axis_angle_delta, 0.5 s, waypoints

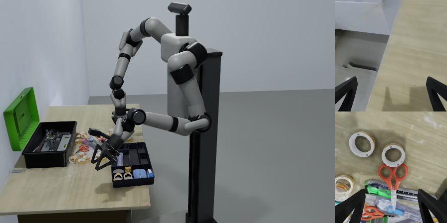R 278 -213 65, 1 0 -100, -8 100 0, 66. L 512 271 148, 74 11 -67, -2 -98 -18, 89. Base. Camera 750 1573 836, -36 -87 -34, -92 38 0

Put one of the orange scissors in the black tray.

right position: -0.8 0.0 -2.0; rotation: -0.07 0.89 0.45 1.3; gripper: 6.7
left position: 0.0 0.0 0.0; rotation: 0.34 -0.87 0.37 0.1
base: 0.0 0.0 0.0
